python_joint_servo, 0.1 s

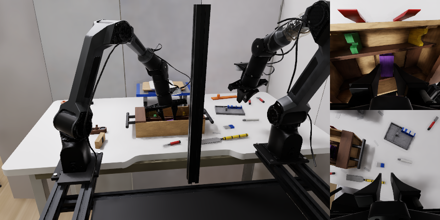R joints 8 67 -33 1 40 -8, 229 -270 132, 32 8 -94, 26 -97 0, 22. L joints -43 119 -73 -17 46 -29, 256 8 37, -10 -20 -98, -3 -98 20, 31. Camera -617 126 475, 91 -10 -40, -11 -99 0
right.servo_j([0.131, 1.163, -0.572, 0.021, 0.699, -0.147])
right.gripper.move(0.022)
left.servo_j([-0.744, 2.079, -1.283, -0.295, 0.800, -0.502])
left.gripper.move(0.031)

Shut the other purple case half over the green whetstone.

left.servo_j([-0.835, 2.112, -1.351, -0.069, 0.865, -0.740])
left.gripper.move(0.000)
